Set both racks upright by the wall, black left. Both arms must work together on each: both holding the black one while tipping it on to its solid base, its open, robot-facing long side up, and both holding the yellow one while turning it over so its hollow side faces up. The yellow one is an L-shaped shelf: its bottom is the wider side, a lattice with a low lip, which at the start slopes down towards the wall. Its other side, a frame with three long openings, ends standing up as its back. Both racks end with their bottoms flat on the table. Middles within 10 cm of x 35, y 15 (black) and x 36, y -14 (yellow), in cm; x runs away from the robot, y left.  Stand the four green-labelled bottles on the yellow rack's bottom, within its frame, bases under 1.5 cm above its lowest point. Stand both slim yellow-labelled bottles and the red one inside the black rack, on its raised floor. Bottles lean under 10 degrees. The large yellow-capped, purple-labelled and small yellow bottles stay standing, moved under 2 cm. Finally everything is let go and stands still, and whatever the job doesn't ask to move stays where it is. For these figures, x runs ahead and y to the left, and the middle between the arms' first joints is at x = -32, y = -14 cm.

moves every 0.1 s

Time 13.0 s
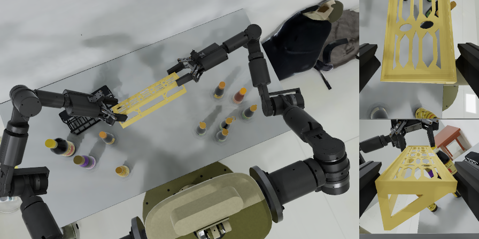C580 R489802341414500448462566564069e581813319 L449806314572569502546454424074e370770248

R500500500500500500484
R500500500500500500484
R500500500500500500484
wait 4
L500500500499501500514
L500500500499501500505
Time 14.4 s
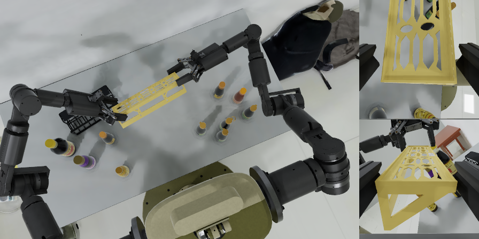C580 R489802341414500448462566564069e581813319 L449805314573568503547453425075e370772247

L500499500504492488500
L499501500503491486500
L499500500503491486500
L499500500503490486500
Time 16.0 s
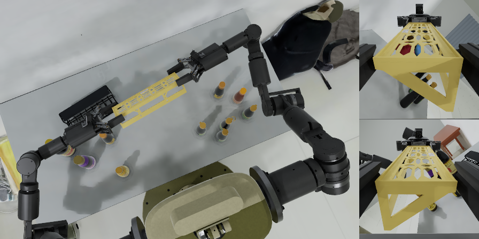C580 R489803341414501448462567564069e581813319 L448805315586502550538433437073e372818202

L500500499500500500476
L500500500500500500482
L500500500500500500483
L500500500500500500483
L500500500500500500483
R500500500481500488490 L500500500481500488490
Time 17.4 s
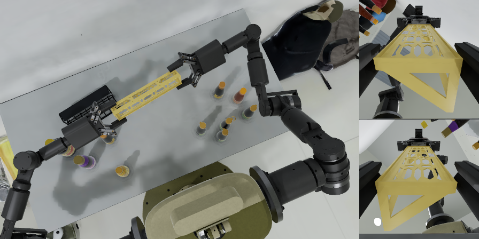C580 R489804341415501448538571440069e578813319 L448803314586498552462430561069e358803202

R500499499458500474490 L500500500458499473490
R500496500469500481490 L500498501470500481490
R500493500481500489490 L499494501482500489490
R500492500484500491490 L499492500484500490490
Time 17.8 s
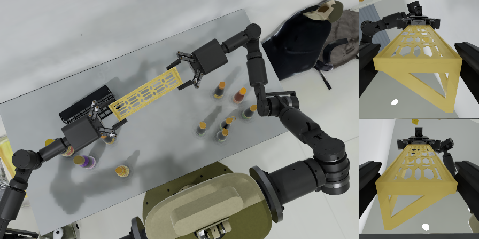C580 R489802340415500447551528418069e576812319 L448802315585498553449473582069e354796202

R499491500484500490490 L500493500484500490490
R499491500484500490490 L500493500484500490490
R500491500484500490490 L500492500484500490490
R500492499484500490490 L500492500484500490490
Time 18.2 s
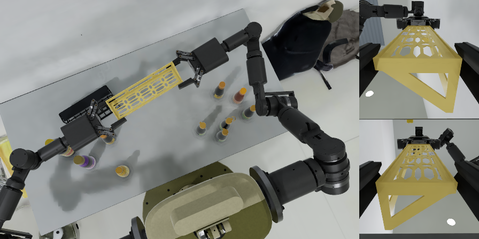C580 R489798340415500447553495415069e574811319 L448798315585498553447507584069e351791203

R500492499484500490490 L500492500485500491490
R499495500491500495490 L500496500492500495490
hold
hold
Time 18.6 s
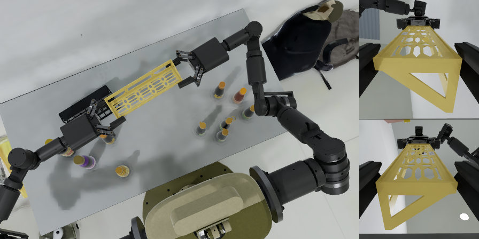C580 R489797340415500447552486416069e573811319 L448797315584498554447515584069e350788204

hold
hold
R500500500500500500514
R500500500500500500510
R500500500500500500509
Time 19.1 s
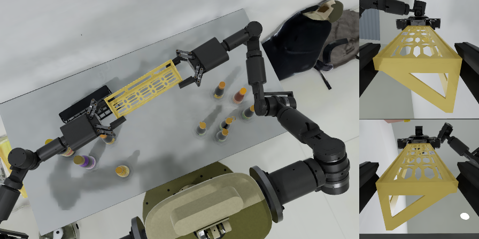C580 R489797340415500448552486416074e573810319 L448797315584498554447514584069e350788204

hold
hold
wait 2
R497495499502499495500
R494491498504498490500
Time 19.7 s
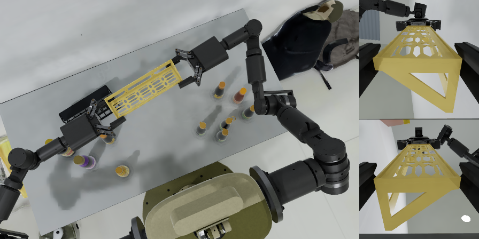C580 R488795340415504447552485416076e573809320 L448797315584498554447514584069e350788204

R494491499505499492500
R495492499505499491500
R495491498506498489500
R494491500507497489500
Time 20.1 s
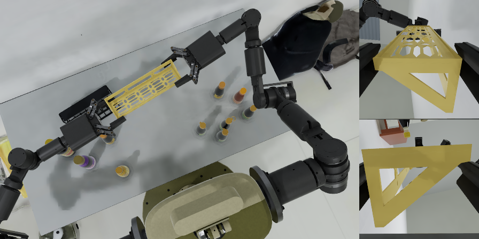C580 R485791339419521445552483416076e571801324 L448797315584498554447514584069e350788204

R493492502507497488500
R491497504507498488500
R490502506507498489500
R494502504504499493500
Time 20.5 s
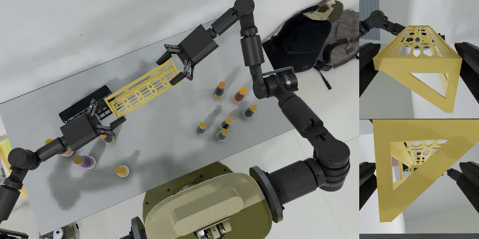C580 R482791341426538445552483417076e568789330 L448797315584498554447514584069e350788204

R495501504504499494500
R493504505505498492500
R494502505504498493500
R495502504504499493500
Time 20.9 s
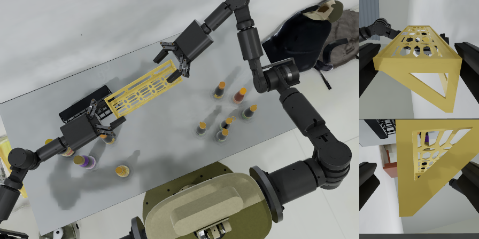C580 R480792343431549446552482417076e567780333 L448797315584498554447514584069e350788204

R495503504504499493500
R494503504504499494500
R496503504503499495500
R495496501501499498476
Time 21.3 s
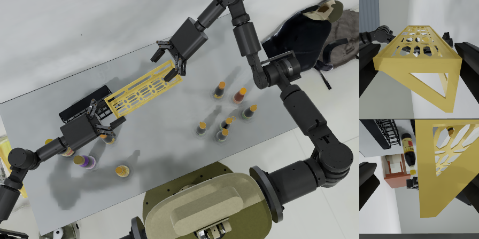C580 R478793344436556447552481417073e565772334 L448797315584498554447514584069e350788204

R493490498500500499476
R492488497500500500482
R492488497
R496493499500500500505
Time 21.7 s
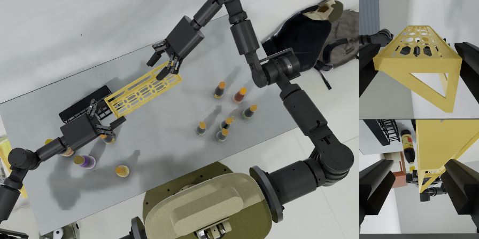C580 R475789343437557447552481417049e563767334 L448797315584498554447514584069e350788204

R499498500
R500500500500500500460
R500500500500500500460
R500500500500500500461
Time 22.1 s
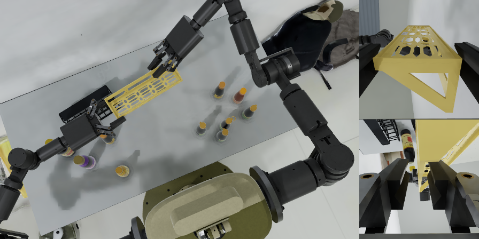C580 R474789343437557447552481417010e563766334 L448797315584498553447514584069e350788204

R500500500500500500481
hold
hold
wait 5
L499500500500500500514
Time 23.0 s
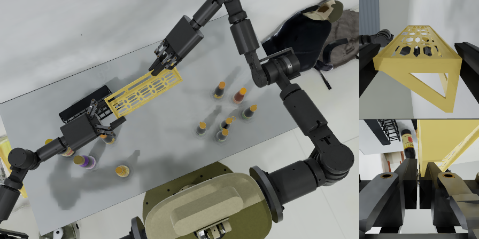C580 R474789343437557447552481417001e563766334 L448797315585498553447514584069e350788204

L500500500500500500510
L500500500500500500509
L500500500500500500505
hold
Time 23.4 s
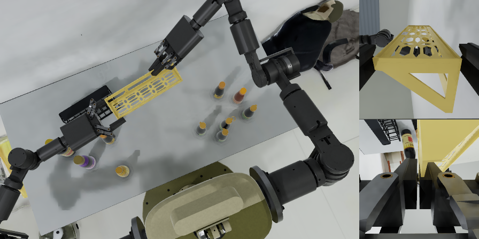C580 R474789343437557447552481417001e563766334 L448797315584498553447514584076e350788203

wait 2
L495498497
L491495494
L489494493
L489495493
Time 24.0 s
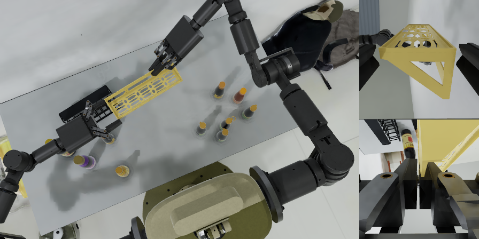C580 R474789343437557447552481417001e563766334 L445796313584499553447514584076e349786201

L489495493
L490495494e500502489
L491495494e501504490
L492497494
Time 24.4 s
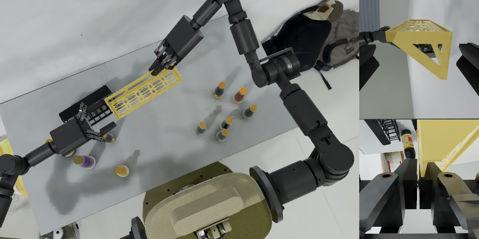C580 R474789343437557447552481417001e563766334 L441793310584498554447514584076e348786197

L492494495499500500464
L491491495499500500464
L492490494500500500472
L492490494500500500492e500499492
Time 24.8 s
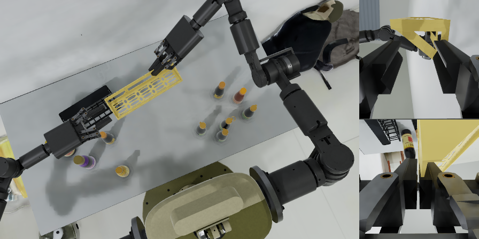C580 R474789343437557447552481417001e563766334 L437789308584499554447515584035e347783194

L492490495500500500506e500501492
L492491495
L494493496
L498497498
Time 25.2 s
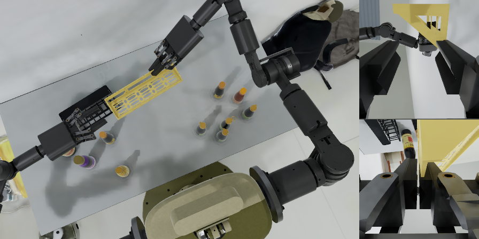C580 R474789343437557447552481417001e563767334 L434786306584499554447514584038e347782192

hold
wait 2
R497506505500502501499e501505500
R491523519500506503499e504518500
R487547536500511506499e508533498
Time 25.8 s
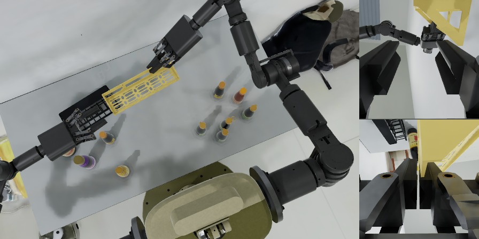C580 R472795349431554452548484414001e564772333 L434786306584499554447514584038e347782191

R488570550501516507499e513548496
R496589558502520505499e518556492
R508601560503522503499e521558487
R520605556505521500499e522555483
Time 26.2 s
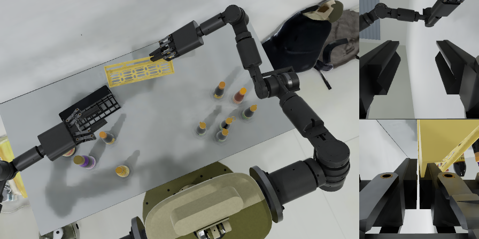C580 R472832373417551476522491403001e571793329 L434786306584499554447514584038e347782191

R529599545505519497499e520546482
R530580532504515495499e517536484
R521550517502508496499e511520490
R509520505501503499499e504507497
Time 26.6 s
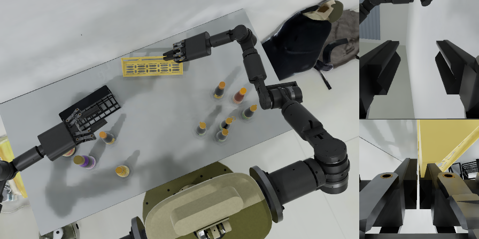C580 R482861384417556494504495400001e577806324 L434786306584499554447514584038e347782191

R502503502
hold
hold
hold
R500505500
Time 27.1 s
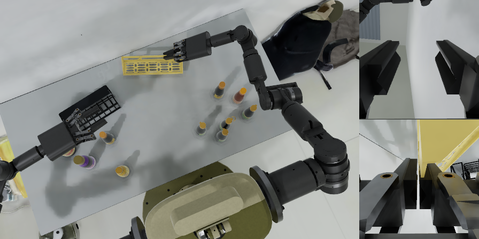C580 R482861385417556495504496400001e577807323 L434786306584499554447514584038e347782191

R500512500
R499514500
R499513500500500499499
R500507501
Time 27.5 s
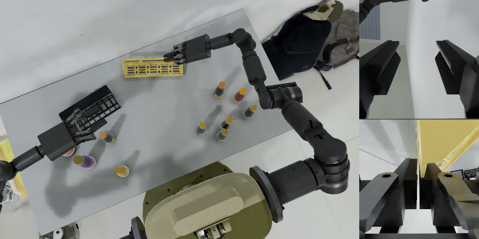C580 R482867384417556494504495400001e577806324 L434786306584499554447514584038e347782191

R500504501
R500504500
R500503500
hold
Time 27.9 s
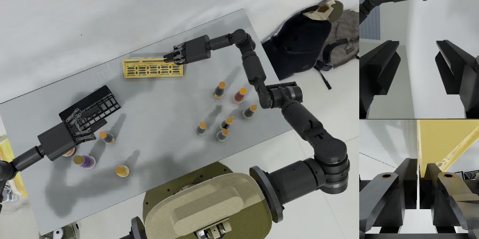C580 R482868384418556494504495400001e577806324 L434786306584499554447514584038e347782191

R500500500500500500539
R500500500500500500539
R500500500500500500532
R500500500500500500512
